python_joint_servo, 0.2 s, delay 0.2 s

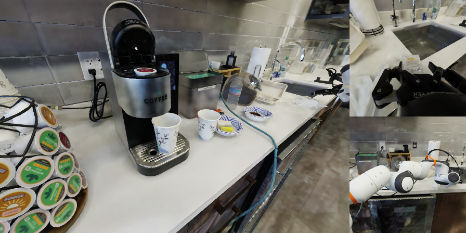R joints -48 73 -20 -43 89 149 96, 563 -770 51, 74 -41 -52, -49 -87 -1, 88. Camera 333 618 379, 72 -49 -50, -55 -84 3
arm.servo_j([-0.832, 1.280, -0.342, -0.745, 1.561, 2.605, 1.684])
arm.gripper.move(0.088)

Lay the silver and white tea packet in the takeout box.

arm.servo_j([-0.859, 1.381, -0.326, -0.632, 1.565, 2.612, 1.678])
